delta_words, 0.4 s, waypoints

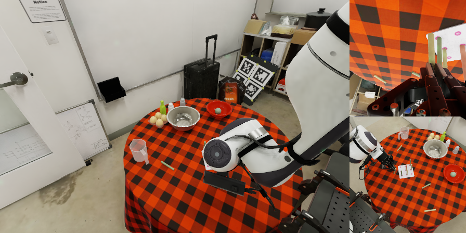R 209 596 441, 33 79 51, -89 9 44, 8. Camera 709, -3 62 78, 100 4 0

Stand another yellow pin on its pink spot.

R left 37 down 13 away 31 tipaway 15 cw 4 tipright 2 close 8
